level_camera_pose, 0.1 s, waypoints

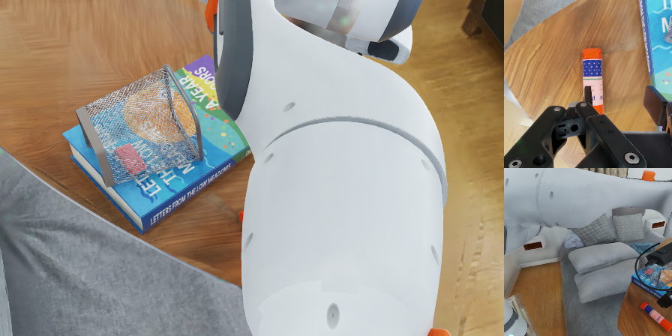R 29 665 527, -26 95 -16, -56 -2 83, 55. Camera 760, 0 80 60, 100 0 0
R507666382474595484444498583055

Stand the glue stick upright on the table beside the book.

R509668380477596484442499581055
